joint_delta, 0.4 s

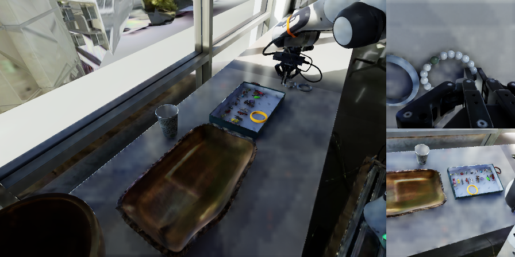R joints -24 50 -23 -77 22 124 32, 562 -481 13, 0 -1 -100, 99 11 0, 11. Camera 203 568 574, 54 -53 -66, -72 -69 -4

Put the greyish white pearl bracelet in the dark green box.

R537428478444486480514490
